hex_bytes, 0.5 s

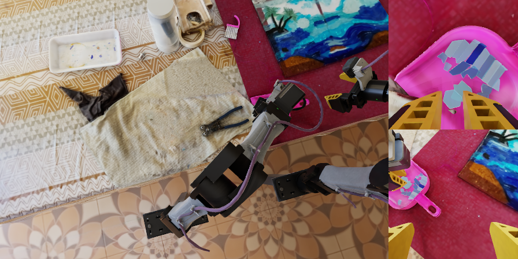R 440 660 260, -51 77 39, 62 1 79, 84. L 261 779 222, 22 90 37, 88 -2 -47, 19. Camera 802, 0 98 19, 100 0 0

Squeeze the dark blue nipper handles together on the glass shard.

8047FD8007FE80280A19D7F77FE80E7F48047FDDA4
